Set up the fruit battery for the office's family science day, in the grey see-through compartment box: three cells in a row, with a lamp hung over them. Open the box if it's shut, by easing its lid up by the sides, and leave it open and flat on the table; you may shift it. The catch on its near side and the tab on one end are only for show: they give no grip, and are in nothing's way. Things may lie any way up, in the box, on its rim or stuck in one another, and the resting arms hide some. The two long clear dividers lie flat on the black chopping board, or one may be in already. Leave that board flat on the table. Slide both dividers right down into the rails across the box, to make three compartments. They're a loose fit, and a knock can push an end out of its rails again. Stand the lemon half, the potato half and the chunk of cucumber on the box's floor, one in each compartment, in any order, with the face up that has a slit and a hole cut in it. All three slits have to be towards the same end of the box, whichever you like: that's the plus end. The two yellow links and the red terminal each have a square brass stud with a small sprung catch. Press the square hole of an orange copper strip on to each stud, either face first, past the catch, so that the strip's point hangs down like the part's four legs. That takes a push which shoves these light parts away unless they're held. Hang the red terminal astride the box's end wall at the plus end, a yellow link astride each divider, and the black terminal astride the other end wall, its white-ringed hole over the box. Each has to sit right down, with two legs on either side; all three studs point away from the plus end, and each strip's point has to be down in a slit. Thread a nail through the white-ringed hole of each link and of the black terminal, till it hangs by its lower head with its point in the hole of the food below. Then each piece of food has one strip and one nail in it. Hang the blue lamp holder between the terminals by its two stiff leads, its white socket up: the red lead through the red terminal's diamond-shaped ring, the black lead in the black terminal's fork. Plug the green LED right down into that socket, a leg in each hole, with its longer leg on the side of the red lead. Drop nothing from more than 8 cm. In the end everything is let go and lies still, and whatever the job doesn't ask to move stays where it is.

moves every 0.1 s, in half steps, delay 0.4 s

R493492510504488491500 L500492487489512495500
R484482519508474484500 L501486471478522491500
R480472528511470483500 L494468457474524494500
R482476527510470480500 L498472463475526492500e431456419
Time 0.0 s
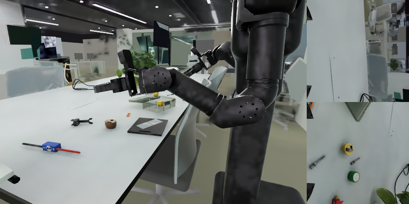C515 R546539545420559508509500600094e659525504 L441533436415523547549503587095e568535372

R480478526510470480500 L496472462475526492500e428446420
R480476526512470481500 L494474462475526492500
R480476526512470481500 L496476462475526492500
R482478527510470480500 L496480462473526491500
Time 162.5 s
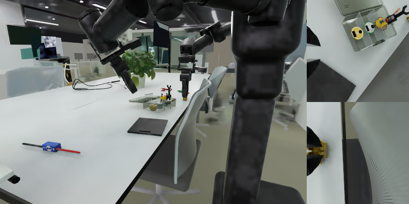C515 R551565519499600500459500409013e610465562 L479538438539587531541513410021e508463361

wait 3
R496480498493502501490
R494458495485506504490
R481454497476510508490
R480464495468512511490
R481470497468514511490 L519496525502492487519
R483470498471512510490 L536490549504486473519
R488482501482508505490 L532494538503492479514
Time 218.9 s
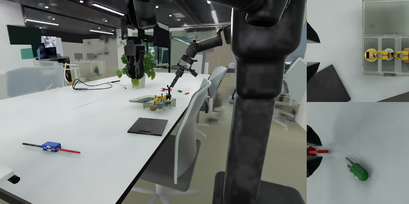C515 R536561591452587512476500403017e632469563 L480525451502600502574500432031e507451371

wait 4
R496510500
R492516503
R493518501
R496510503
R497508501
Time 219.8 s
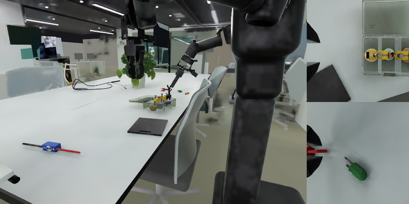C515 R536562590452587512476500403017e632469563 L480525451502600502574500432031e507451371

R496508503
R495510502
R495512502
R495512502
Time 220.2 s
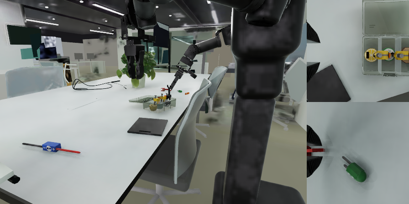C515 R534565590452587512476500403017e630471563 L480525451502600502574500432031e507451371

R497506501500500500483
R499502502500500500483
R501500503500500500489
R501500503500502500495
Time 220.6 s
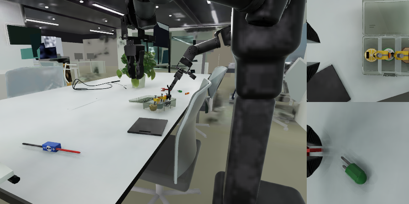C515 R533567591452587512476500403017e629472563 L480525451502600502574500432031e507451371

R501500503500502500495
R502500501500500500495
hold
hold
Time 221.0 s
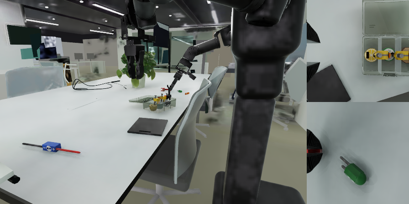C515 R533567591452587512477500403006e628472563 L480525451502600502574500432031e507451371

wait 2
R498484495494506499495 L506508528511494496508
R495468488488512501495 L515516556521486490508
R490466493492512503495 L515516550516488490506
R487476489487514505495 L515514552515488492500
R485484477479520505495 L516516563521484490500
R488488488487518505495 L515514550516488490500
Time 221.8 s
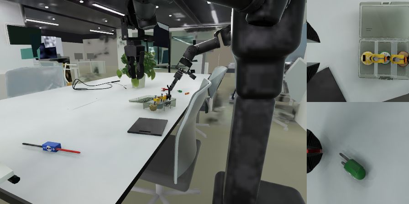C515 R533566589453587510474497404006e628472563 L481526455504600507576502435035e506453372

R487490485485516504495 L515516547515488492500
R486488478480520504495 L515516561521484490500
R487490485485516504495 L516516548516488490500
R488490483485518504495 L514516549516488490500
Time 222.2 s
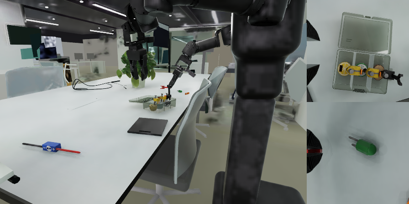C515 R531562586451587506463485408006e628471563 L484529466509597521582505443039e505459375

R486488480480522504495 L516516562521484490500
R488490483485516504495 L516516548515488492500
R489490486485516504495 L516516548516488490500
R488488479480522504495 L516516563521484490500e511562519
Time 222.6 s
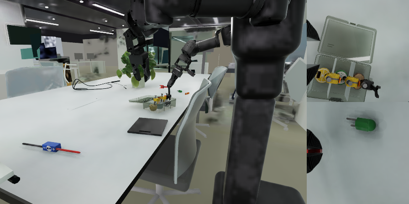C515 R529560581449586501452473416006e628471563 L487532477512594533587507451039e505466378

R490490484485518504495 L516516548516488490500e510554516
R491492482485516504495 L518516549516488490500
R488488479480520504495 L513516560521484490500
R491490482486516502495 L518516549516490490500
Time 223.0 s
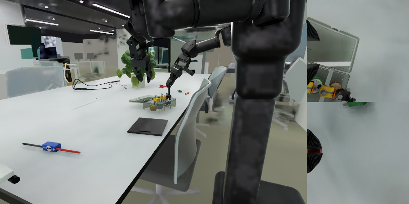C515 R526558577447585497442461428006e629472563 L489535489512587547592508461039e506474382

R490490484486516502495 L516518548516488490500
R486488478480520504495 L514514563521484490500
R491490482485516504495 L518516549516488490500
R492492480483516503495 L515516547516488490500
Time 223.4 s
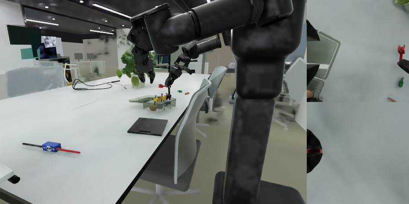C515 R524557573445583494434452442006e630472562 L493538500513580559595506471039e509484386

R489488477479522503495 L513516560521484488500
R491490482485516504495 L516518548516488490500
R490490479484518505495 L509514518505496494500
R485486472478524505495
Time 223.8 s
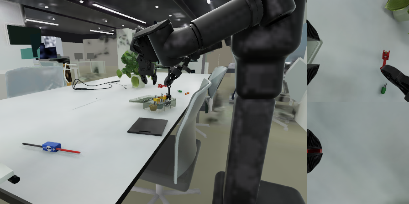C515 R522555569442581491429444458006e632472562 L495540511511571569598504480039e512493390

R486486464473524505495
R486486466473526505495
R484486470475526505495
R484484465475526505495
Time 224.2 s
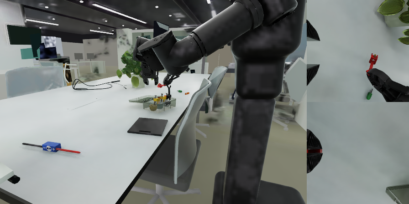C515 R519553564438577489426437478006e634472562 L497543518510564576599501486039e516499393

R486484466473526505495
R484484465473524505495
R485484468475526505495
R483484467475526505495
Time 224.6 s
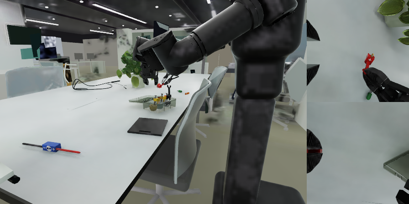C515 R516550558432573487426432505006e635471562 L497543518510564576599500487039e516499393

R484484465473524505495
R484484465475526505495
R482484464475526505495
R482484460473524505495
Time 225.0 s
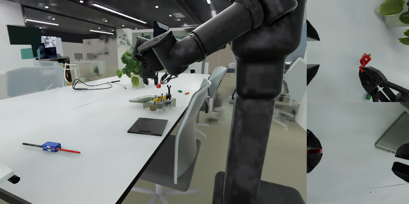C515 R513548552427568488433434533006e636471562 L497543518510564576599500487039e516499393

R482482464474524507495
R482482464474524507495e495522497
R484484465473526505495e493524496
R482482464473526505495
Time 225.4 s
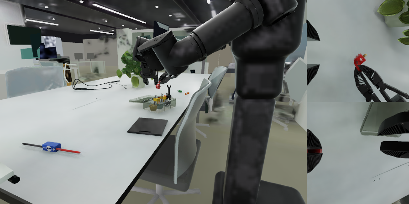C515 R510545545423563490444441558006e635473562 L497543518510564576599500487039e516499393

R482482464475524505495
R481482466474524507495 Le494490495
R481484466472526506495 Le494490495
R482484464473526505495 L496502496
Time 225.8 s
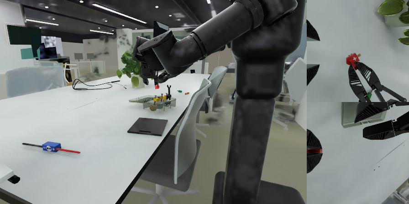C515 R507543540419559494458450576006e634476561 L497543518510564576599500487039e516499393

R482482464475524505495 L497504496
R481482466474524507495 L499504497
R488488479484514505495 L499504497
R490490479485512504495 L499504497
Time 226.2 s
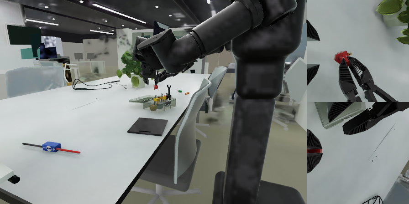C515 R503540532416554500479468592006e630480561 L498542519511564576599500486039e515498393

R489488481483518503495 L499504497
R487488476485516504495
R491490487491508505495
R492492489492506503495
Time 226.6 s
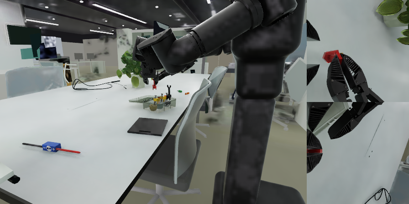C515 R501537527415552505494481598006e627485559 L497542519510564576599500486039e515498392

R494492490490508502495
R491490487489508504495
R493492488490508502495
R493492488490508502495
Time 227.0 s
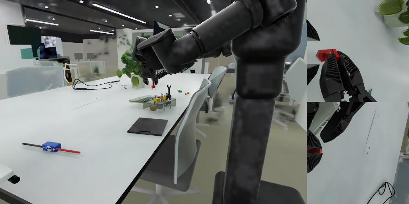C515 R499536524415551509504490599006e625489558 L497542518510564576599500486039e515498392

R492490489491508505495e496522489
R495494493495504502495e497518492
R497496496
R497494501
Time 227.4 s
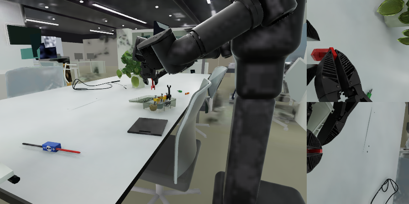C515 R498535522415551511510496599006e624491557 L497542518510564576599500487039e515498392

hold
hold
hold
hold
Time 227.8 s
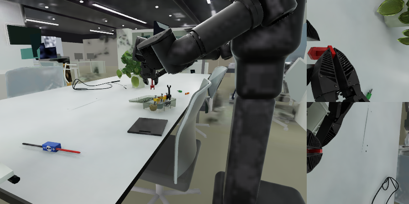C515 R498535521415551511513499599006e623493556 L497542518510564576599500487039e515498393

L502510505497498501500
L503518513496498500500
L507518517495500497500
L503510508
L500506509
L501508512
L505510513
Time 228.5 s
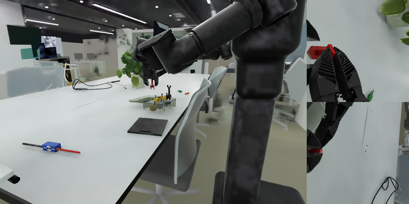C515 R498534521415551511513500599006e623493556 L498545520510566575599500488039e515498394

L503510513
L503510513
L503506508
L503502504500500500473
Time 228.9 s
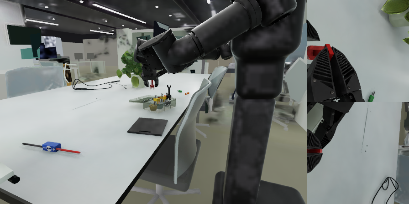C515 R498534521415551511513500599006e623493556 L498547521510567574599499488039e516498397

L501500503500500500473
L501500503500500500480e496492500
L501500503500500500489
L501500503502502501489
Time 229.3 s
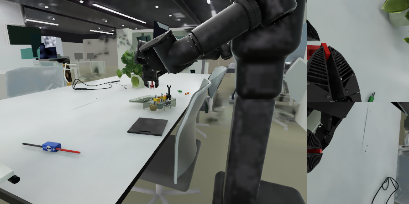C515 R498534521415551511513500599006e623493556 L498548523510567574599499488039e516498399

L501500503502502501489
hold
hold
hold
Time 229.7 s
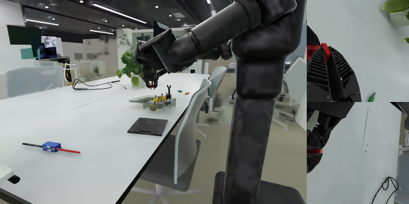C515 R498534521415551511513499599006e623493556 L498548523510567574599499488023e516497399

hold
R499500497499500502516
R501500498499500502516
R501502498500500500514
R503506504501502498506
R502506505
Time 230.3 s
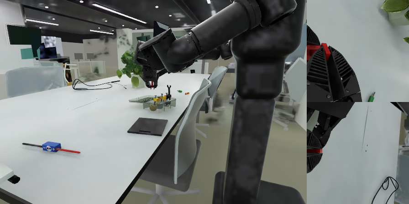C515 R498534521415551511513500599007e623493556 L498548523510566574599500487023e516497398

R503506504
R503506504
R502506505
R529490501
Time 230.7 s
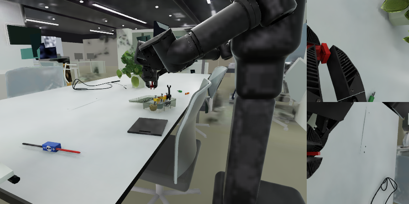C515 R497534520414550511513501599021e624493556 L498548523510566574599500487023e516497399

R555476498
R562496515506492487510
R560526532510482476510
R533520532508490484508
R531518533508490484500
R548530535510482476500
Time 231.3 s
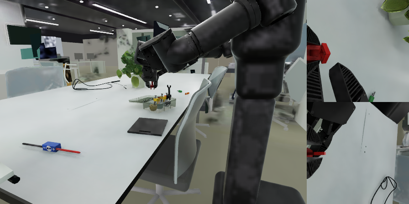C515 R502531520414550511513501599021e627490557 L498548523510566574599500487023e516497399

R531518537510492485500
R532518534508492484500
R548530537508484475500
R531518537508492484500
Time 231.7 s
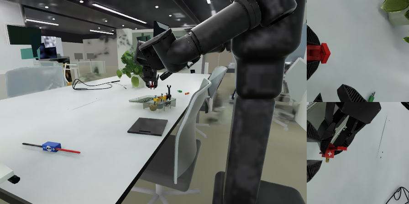C515 R513536524422563502499495600030e633480560 L498548523510566574599500487023e516497399

R529518537510490485500
R548530537510482476500
R557532552511482472500
R555530552511482472500
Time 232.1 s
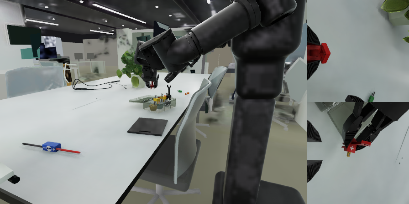C515 R521541529432573498488492599030e636473561 L498548523510566574599500487023e516497399

R554530549511482472500
R555532547511482472500
R556534545511482472500
R557534544511482472500
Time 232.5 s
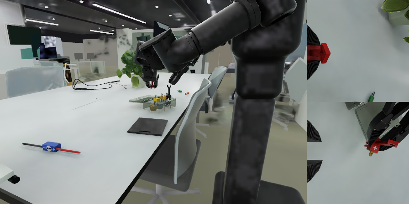C515 R530546535445584494473490596030e637470562 L498548523510566574599500487024e516497399

R557534542511482472500
R558534540510482471500
R554532535509482473500
R545528531508486479500
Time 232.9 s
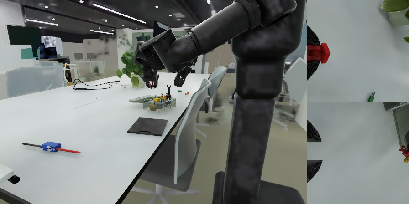C515 R542553544464593493456490589030e636470562 L498548523510566574599500487024e516497399

R537524525506490483500
R523514516503494490500
R517512515504496493500
R519510520504496491500
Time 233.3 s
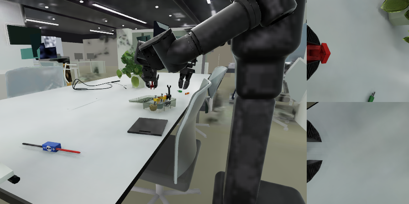C515 R553559551483599496443494582030e635471562 L498548523510566574599500487024e516497399

R520512519504496491500
R515510514504496493500
R514510512504498493500
R512508512503498495500
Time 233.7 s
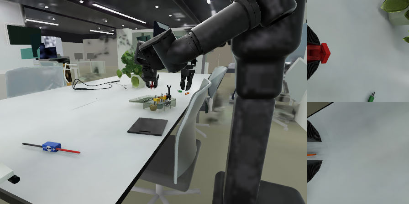C515 R557561554491600497437497578030e635471562 L498548523510566574599500487024e516497399

R512508512503498495500
R511506514504498496500
R512506512504498496500
R507506508
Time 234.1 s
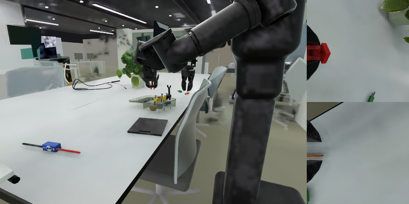C515 R560563556496600499435499576030e635471562 L498548523510566574599500487024e516497399

R504504506
R501502507
R501500507
R502500505
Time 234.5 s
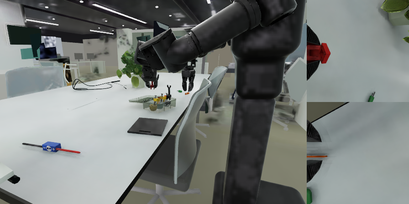C515 R562564557500600500433500574030e635472562 L498548523510566574599500487024e516497399

R502502505
R502502505
R501502507
R504502506
R504502506
R502502505
R502502505
R504502506
R504502506
R504502506
R502502505
R502502505
R502500505
R502500505
R502502505
R502502505
R502500505
R502500505
R502500505
R502500505
R503516508
R504528511
R506528505
R510516494
R512508488
R512504490
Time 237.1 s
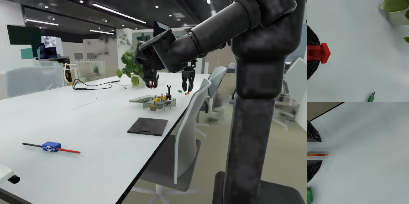C515 R562566558499600501433499574030e635472562 L498548523510566574599500487024e516497399

R500492504
R488480514
R488484514
R493494505
